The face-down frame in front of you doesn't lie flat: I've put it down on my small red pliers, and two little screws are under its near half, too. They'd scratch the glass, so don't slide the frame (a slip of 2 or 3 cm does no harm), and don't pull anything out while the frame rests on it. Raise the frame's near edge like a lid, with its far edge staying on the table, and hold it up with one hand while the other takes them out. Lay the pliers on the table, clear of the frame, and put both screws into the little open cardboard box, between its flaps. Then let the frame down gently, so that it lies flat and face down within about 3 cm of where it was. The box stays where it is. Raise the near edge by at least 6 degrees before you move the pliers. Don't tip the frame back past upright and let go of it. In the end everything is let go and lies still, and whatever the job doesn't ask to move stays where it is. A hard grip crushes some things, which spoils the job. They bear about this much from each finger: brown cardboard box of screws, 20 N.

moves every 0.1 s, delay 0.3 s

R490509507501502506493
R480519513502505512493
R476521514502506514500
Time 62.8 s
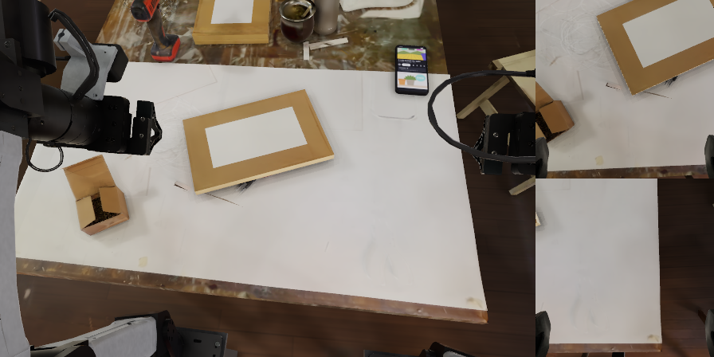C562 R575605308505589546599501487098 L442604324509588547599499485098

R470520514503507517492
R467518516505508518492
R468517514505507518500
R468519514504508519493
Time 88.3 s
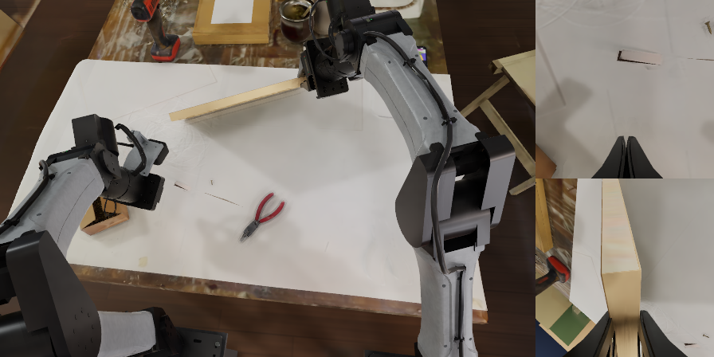C562 R510639377457579543522556420017 L430665328510595529596499471003

L471480506502495502498
L469482507502496503498
L464483507500495503498
L466483507500495504498
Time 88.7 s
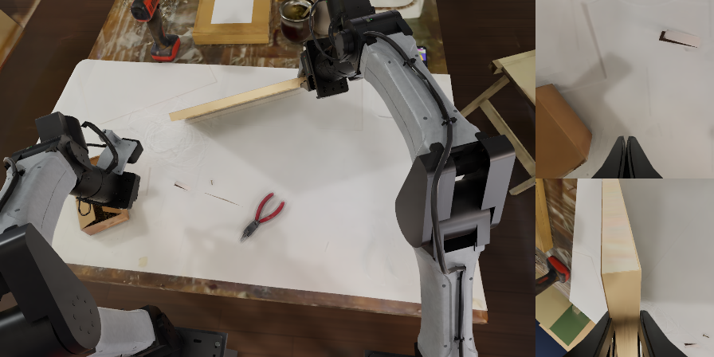C562 R510639377457579543522556420017 L419662326508596526598498479003

L465485509500495505498
L466486508500495505498
L469487508501495505498
L474491507501495505498
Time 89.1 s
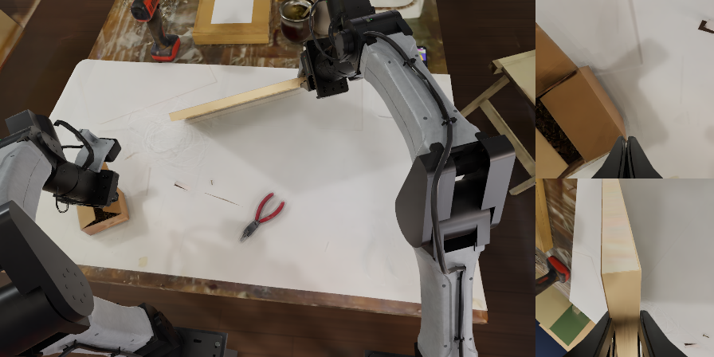C562 R510639377457579543522556420017 L410661325508597521599495485003

L478494507500496505498
L478496506500496505498
L480496506500496505498
L482493506501496505498
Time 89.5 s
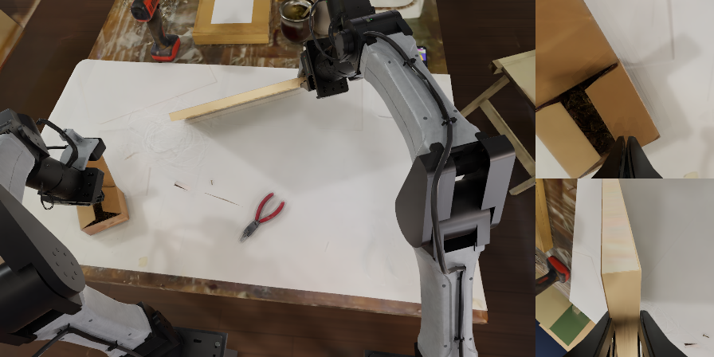C562 R510639377457579543522556420017 L403661325506598518599495490003

L485490507502497505498
L488491507503498505498
L490493507504498505498
L491495506504498504498
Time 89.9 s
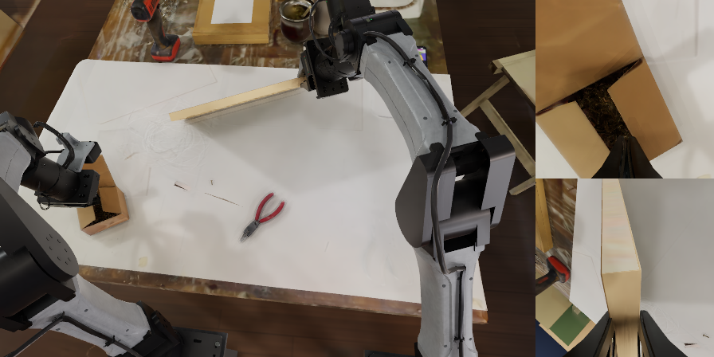C562 R510639377457579543522556420017 L399664325506599514600495493003

L492498505503498504498
L494498503502498503498
L495497502502498503498
L496496501502498503498
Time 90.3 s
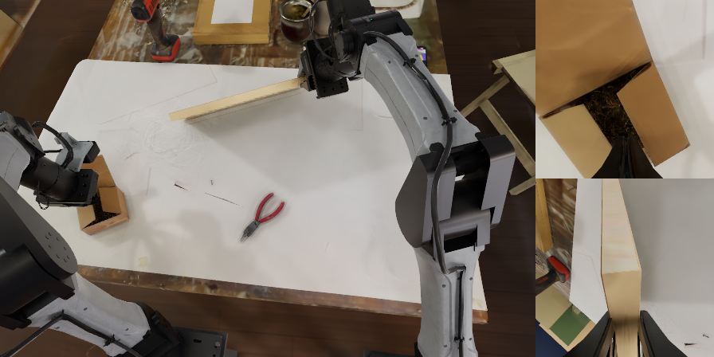C562 R510639377457579543522556420017 L398665326505599514600496493003

L496496501502498503498
L496496501502498503498
L496495501502498503498
L497495500501499503498
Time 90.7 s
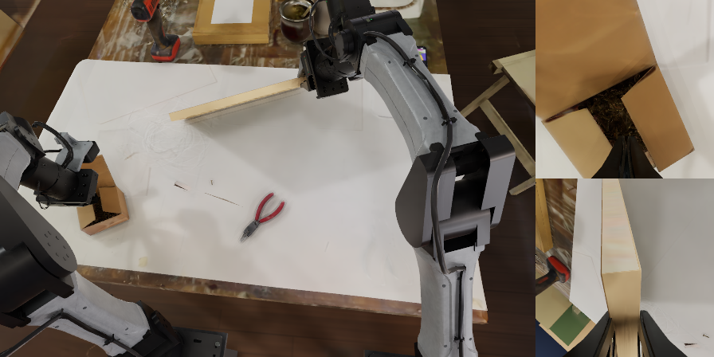C562 R510639377457579543522556420017 L398665326505599515600496493003

L498495500
L498494501
L499494501
L499494502
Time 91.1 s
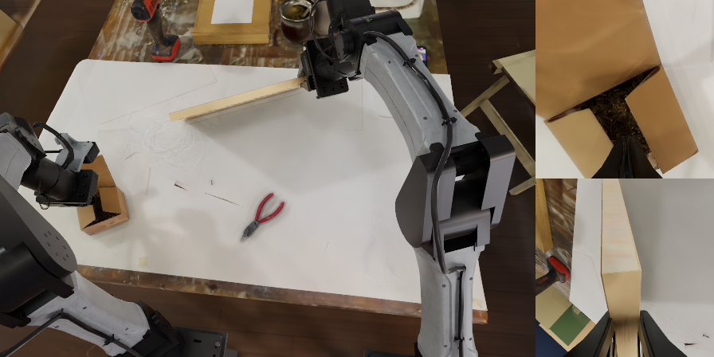C562 R510639377457579543522556420017 L397666326503599514600498494003

L500496501
L500498501
hold
hold
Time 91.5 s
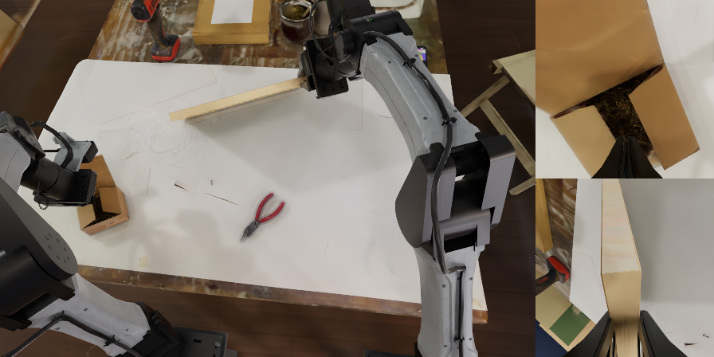C562 R510639377457579543522556420017 L396665326502599515600499495003

hold
L500506501
L500511501
L502514499
L503514497
L502511497498500498514
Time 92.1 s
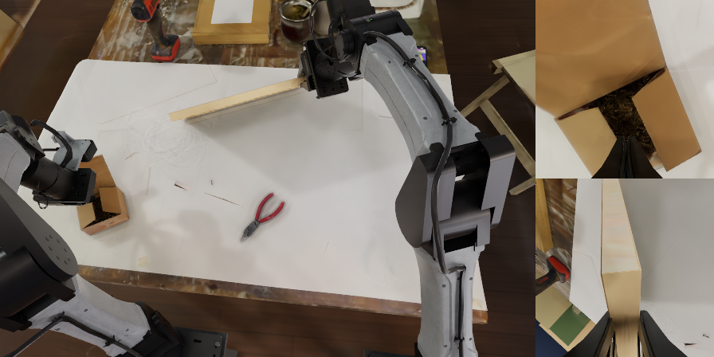C562 R510639377457579543522556420017 L396665327501599517600500495003

L502509498498500498508
L502508498
L502508498
L502508498
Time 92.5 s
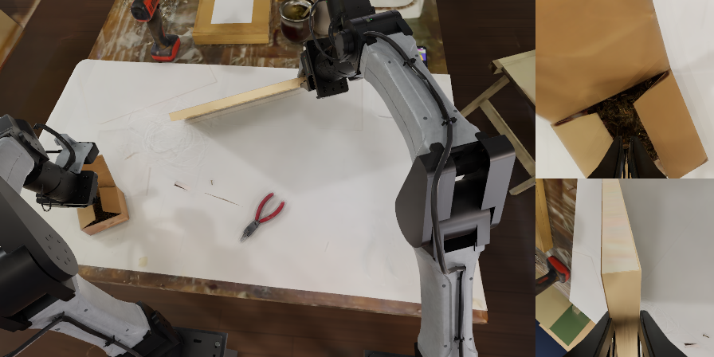C562 R510639377457579543522556420017 L396667327500598517600501495010

L502508498
L502507498
L502497498
L501485499
